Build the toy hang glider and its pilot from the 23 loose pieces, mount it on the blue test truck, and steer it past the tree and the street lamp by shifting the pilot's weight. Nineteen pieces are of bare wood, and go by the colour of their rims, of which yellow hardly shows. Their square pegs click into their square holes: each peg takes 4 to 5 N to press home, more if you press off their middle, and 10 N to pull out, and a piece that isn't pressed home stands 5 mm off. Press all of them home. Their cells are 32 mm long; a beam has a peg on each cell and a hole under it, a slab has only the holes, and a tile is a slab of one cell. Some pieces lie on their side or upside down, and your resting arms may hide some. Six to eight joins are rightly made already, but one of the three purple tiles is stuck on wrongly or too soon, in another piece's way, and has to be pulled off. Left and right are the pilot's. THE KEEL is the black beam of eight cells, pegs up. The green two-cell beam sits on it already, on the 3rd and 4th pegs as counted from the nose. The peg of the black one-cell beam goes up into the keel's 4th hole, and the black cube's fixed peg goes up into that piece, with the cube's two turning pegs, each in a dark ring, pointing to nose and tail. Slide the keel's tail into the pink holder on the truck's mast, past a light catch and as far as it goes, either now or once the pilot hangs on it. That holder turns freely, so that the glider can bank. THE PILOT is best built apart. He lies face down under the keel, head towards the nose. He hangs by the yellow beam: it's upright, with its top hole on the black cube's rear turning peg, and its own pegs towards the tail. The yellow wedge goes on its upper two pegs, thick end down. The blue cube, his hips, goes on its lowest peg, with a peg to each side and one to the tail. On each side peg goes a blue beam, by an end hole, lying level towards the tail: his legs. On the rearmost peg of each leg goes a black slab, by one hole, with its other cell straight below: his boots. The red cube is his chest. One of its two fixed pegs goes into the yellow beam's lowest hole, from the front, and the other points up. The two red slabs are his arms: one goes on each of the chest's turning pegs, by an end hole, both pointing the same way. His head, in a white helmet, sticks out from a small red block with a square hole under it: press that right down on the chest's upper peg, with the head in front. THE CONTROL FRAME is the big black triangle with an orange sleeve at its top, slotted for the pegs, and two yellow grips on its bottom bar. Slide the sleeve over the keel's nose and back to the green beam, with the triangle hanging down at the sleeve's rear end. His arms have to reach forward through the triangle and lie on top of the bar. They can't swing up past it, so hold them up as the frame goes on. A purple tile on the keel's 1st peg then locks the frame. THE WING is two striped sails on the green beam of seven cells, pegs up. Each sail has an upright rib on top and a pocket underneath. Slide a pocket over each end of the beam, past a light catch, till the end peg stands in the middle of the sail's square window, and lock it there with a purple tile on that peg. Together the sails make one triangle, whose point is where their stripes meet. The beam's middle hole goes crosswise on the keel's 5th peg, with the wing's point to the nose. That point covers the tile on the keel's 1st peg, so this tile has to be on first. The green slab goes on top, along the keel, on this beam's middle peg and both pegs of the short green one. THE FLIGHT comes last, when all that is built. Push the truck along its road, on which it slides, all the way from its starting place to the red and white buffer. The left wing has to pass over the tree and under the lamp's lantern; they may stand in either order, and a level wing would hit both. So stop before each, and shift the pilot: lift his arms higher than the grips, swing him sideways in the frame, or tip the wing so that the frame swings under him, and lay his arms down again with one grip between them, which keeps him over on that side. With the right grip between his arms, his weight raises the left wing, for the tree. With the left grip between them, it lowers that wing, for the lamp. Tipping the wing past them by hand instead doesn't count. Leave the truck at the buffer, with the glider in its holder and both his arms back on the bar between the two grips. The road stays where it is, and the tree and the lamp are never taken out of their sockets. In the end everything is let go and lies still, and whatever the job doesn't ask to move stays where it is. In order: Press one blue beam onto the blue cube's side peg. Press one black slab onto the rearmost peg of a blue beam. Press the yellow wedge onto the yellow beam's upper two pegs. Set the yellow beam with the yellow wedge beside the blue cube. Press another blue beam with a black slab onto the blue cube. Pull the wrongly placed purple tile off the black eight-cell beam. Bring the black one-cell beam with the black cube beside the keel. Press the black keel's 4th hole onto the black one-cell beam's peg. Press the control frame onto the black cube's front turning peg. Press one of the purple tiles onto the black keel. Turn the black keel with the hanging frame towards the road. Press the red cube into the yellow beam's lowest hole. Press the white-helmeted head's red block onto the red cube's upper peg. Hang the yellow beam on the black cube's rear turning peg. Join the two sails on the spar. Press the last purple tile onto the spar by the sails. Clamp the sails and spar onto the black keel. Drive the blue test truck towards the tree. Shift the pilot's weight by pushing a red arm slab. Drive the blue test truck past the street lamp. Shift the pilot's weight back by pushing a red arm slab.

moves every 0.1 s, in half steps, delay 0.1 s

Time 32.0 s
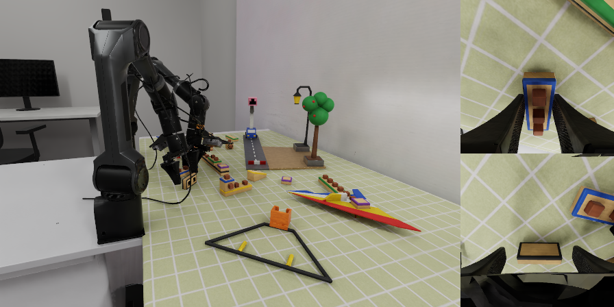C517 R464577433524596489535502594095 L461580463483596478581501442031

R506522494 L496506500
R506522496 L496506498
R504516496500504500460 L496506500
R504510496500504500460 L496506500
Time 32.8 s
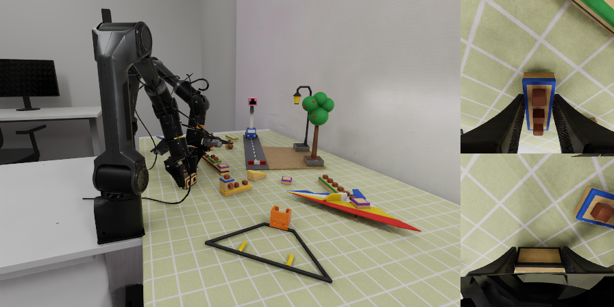C517 R465580433524596489535502594063 L461580463483596478581501442031

R502504498 L496506498
R502504498 L496506498
R502504496 L496506500
R500504496 L496506500
R500504496 L496506500
R502504496 L496506500
R502504496 L496506500
R500504496 L496506500
R500504496 L496506500
R502504496 L496506500
R502504496 L496506500
R500504496 L496506500
R500504496 L496506500
R502504496 L496506500
R502504496 L496506500
R500504496 L496506500
R500504496 L496506500
R502504496 L496506500
R500504496 L496506500
R500504496 L496506500
R500504496 L496506500
R502504496 L496506500
R502504496 L496506500
R500504496 L496506500
R500504496 L496506500
R502504496 L498474506500496500490
R500504496 L499442514500492500490
R500504496 L504442538504474494490
R500504496 L511444559507458484490
R502474498 L520462573507442474490
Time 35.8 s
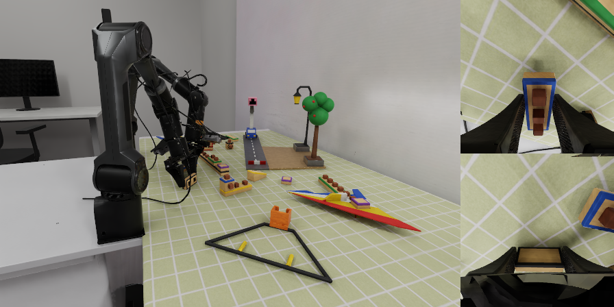C517 R465580433525596489535502594063 L461575464485596478584501446031

R502444500504498500490 L526476579508436466490
R501432510522500503490 L536478570502432456490
R501430518538504506490 L543472562497432448490
R499442528556506507490 L548464549487438441490
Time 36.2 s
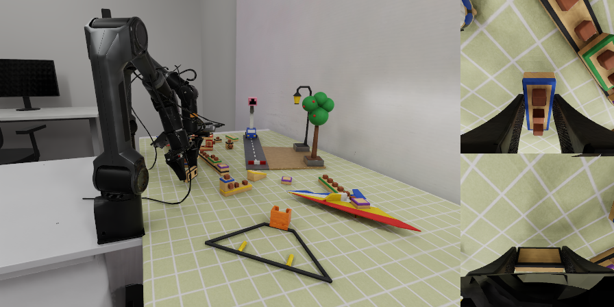C517 R466573433525597495534496594063 L463573475508598480596487476031

R498452532564506507490 L552456537481446435490
R500452540574508506490 L557448521476458431490
R502446546578508504490 L560440509472468426490
R503440550582508502490 L558430493472482424490
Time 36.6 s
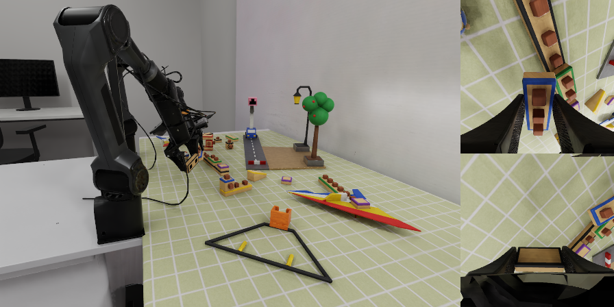C517 R466566437523594527538466586063 L469569480544587479589456505031

R503434554584508498490 L557424479474494425490
R505426556584506496490 L554422467482504429490
R507420558584508496490 L550422461485510433490
R509416557580508494490 L544424456493514438490
